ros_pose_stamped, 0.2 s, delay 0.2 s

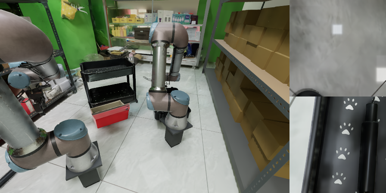R 465 -433 127, 0 -1 -100, -22 -97 1, 42. L 360 476 321, 0 -1 -100, -100 0 0, 87. Camera -499 191 835, 76 -38 -53, -44 -90 0
right_pose: {position: {x: 0.4653, y: -0.4328, z: 0.1266}, orientation: {x: 0.994, y: -0.113, z: 0.001, w: 0.003}}
right_gripper: {position: 0.0421}
left_pose: {position: {x: 0.3597, y: 0.4763, z: 0.3207}, orientation: {x: 0.707, y: -0.707, z: 0.002, w: 0.002}}
left_gripper: {position: 0.0870}

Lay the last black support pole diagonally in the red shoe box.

right_pose: {position: {x: 0.4674, y: -0.4848, z: 0.0772}, orientation: {x: 0.989, y: -0.148, z: -0.001, w: 0.002}}
right_gripper: {position: 0.0418}
left_pose: {position: {x: 0.3597, y: 0.4764, z: 0.3209}, orientation: {x: 0.707, y: -0.707, z: 0.001, w: 0.003}}
left_gripper: {position: 0.0875}
